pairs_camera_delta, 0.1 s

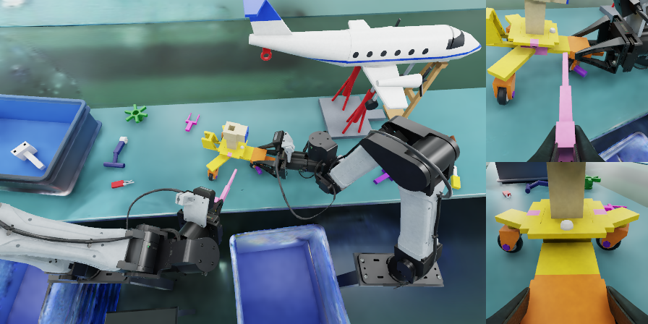R 51 -18 764, -95 -13 29, 26 -84 48, 50. L -63 102 620, 41 -52 75, 91 22 -34, 10. Camera 714, -1 -49 -87

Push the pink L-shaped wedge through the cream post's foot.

R: position x=+0 y=+0 z=+0 grip=-12 | L: position x=-11 y=-1 z=+34 rotation rx=+5.0 ry=-6.3 rz=-1.1 grip=-10
